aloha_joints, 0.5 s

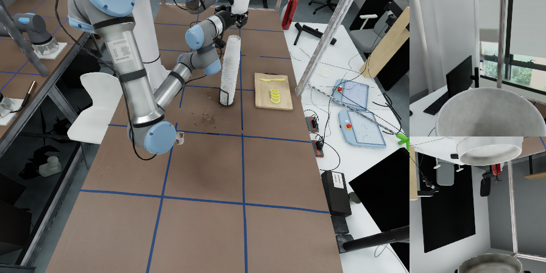R joints 46 -69 118 -16 90 -147, 500 -124 566, 58 81 -1, -81 58 9, 70. L joints -38 -152 -108 -118 -92 -25, 496 -137 611, 53 -77 -36, -83 -56 -2, 82. Camera 409 -1123 1010, -3 57 -82, 100 7 2
[-0.658, -2.654, -1.890, -2.054, -1.611, -0.435, 0.93, 0.797, -1.197, 2.066, -0.281, 1.572, -2.567, 0.80]

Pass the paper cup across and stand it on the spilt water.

[-0.666, -2.665, -1.891, -2.040, -1.618, -0.438, 0.93, 0.797, -1.197, 2.066, -0.281, 1.572, -2.567, 0.80]
